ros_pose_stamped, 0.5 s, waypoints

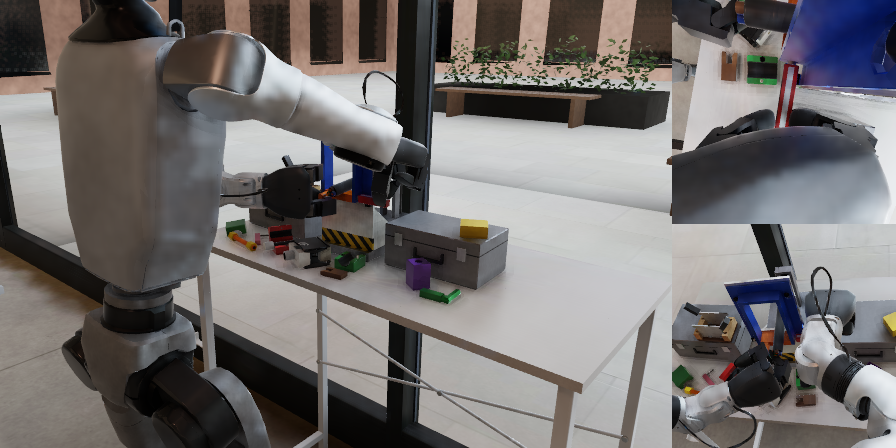R 389 -78 124, 2 25 -97, 97 22 8, 13, tips -24 76 127, -23 96 123, -56 47 56. L 351 31 117, 97 12 -22, 9 -98 -16, 10, tips 9 70 122, 6 83 127, 44 34 51. Camera -389 -638 381, 72 62 -30, 65 -76 0
right_pose: {position: {x: 0.3885, y: -0.0783, z: 0.1239}, orientation: {x: -0.615, y: -0.778, z: -0.107, w: 0.069}}
right_gripper: {position: 0.0130}
right_thumb: {thumb_x: -0.0235, thumb_y: 0.0761, thumb_z: 0.1267}
right_index: {index_x: -0.0230, index_y: 0.0961, index_z: 0.1230}
right_middle: {middle_x: -0.0563, middle_y: 0.0472, middle_z: 0.0560}
left_pose: {position: {x: 0.3510, y: 0.0306, z: 0.1167}, orientation: {x: -0.780, y: 0.015, z: -0.620, w: 0.091}}
left_gripper: {position: 0.0097}
left_thumb: {thumb_x: 0.0092, thumb_y: 0.0699, thumb_z: 0.1225}
left_index: {index_x: 0.0064, index_y: 0.0828, index_z: 0.1267}
left_middle: {middle_x: 0.0438, middle_y: 0.0341, middle_z: 0.0514}

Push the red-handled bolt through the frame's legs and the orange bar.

right_pose: {position: {x: 0.3893, y: -0.0752, z: 0.1227}, orientation: {x: -0.615, y: -0.778, z: -0.105, w: 0.073}}
right_gripper: {position: 0.0000}
right_thumb: {thumb_x: -0.0235, thumb_y: 0.0763, thumb_z: 0.1267}
right_index: {index_x: -0.0232, index_y: 0.0966, index_z: 0.1232}
left_pose: {position: {x: 0.3509, y: 0.0308, z: 0.1163}, orientation: {x: -0.780, y: 0.015, z: -0.619, w: 0.092}}
left_gripper: {position: 0.0000}
left_thumb: {thumb_x: 0.0093, thumb_y: 0.0701, thumb_z: 0.1224}
left_index: {index_x: 0.0066, index_y: 0.0834, index_z: 0.1269}
